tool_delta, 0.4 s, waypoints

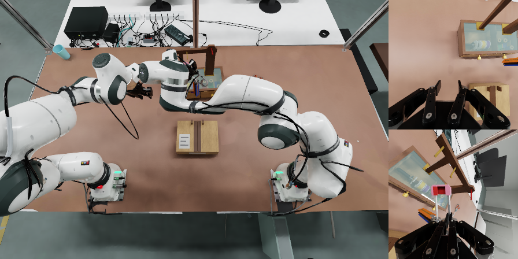R 0 709 600, 54 63 56, 48 -77 41, 6. L -276 799 508, 16 97 19, 99 -16 -2, 50. Camera 1027, -1 93 37, 100 1 0

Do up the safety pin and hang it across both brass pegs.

R533497501476529476494 L487450498520502493499
